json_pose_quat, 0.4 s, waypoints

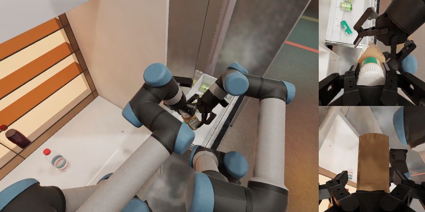R 234 -128 612, -4 66 -75, -100 -7 0, 85. L 230 -83 692, -2 -44 -90, -77 -57 30, 42. Camera -126 198 1313, 55 -25 -79, -41 -91 0
{"right": {"position": [0.234, -0.128, 0.612], "rotation": [0.241, -0.683, 0.639, 0.258], "gripper": 0.085}, "left": {"position": [0.230, -0.083, 0.692], "rotation": [0.211, 0.881, -0.415, 0.085], "gripper": 0.042}}

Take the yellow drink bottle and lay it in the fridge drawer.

{"right": {"position": [0.234, -0.124, 0.609], "rotation": [0.242, -0.681, 0.641, 0.257], "gripper": 0.044}, "left": {"gripper": 0.002}}
